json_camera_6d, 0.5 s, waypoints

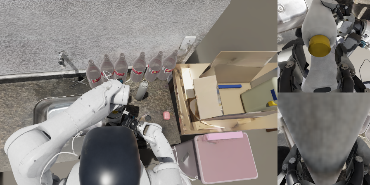R -141 130 1067, -91 -40 8, 40 -85 35, 84. L -115 86 925, -11 33 94, 99 14 7, 52. Camera 1194, 13 -33 -94
{"right": {"position": [-0.141, 0.130, 1.067], "rotation": [0.072, -0.348, -0.935, 0.404, -0.846, 0.347], "gripper": 0.084}, "left": {"position": [-0.115, 0.086, 0.925], "rotation": [0.110, -0.933, 0.343, 0.987, 0.142, 0.070], "gripper": 0.052}}

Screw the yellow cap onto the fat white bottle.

{"right": {"position": [-0.141, 0.129, 1.067], "rotation": [0.073, -0.347, -0.935, 0.402, -0.848, 0.346], "gripper": 0.045}, "left": {"position": [-0.118, 0.085, 0.925], "rotation": [0.073, -0.939, 0.337, 0.990, 0.109, 0.090], "gripper": 0.000}}
